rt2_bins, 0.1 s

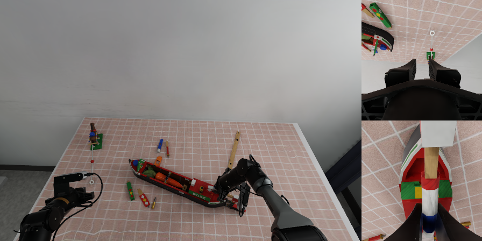R 321 -172 114, 10 36 -93, -93 36 4, 11. L 253 342 216, 68 12 -73, -18 98 -1, 23. Camera -43 -37 890, 70 2 -71, 3 -100 0

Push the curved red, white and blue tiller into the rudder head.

0 128 127 128 128 128 127 255 128 128 128 128 128 128 195
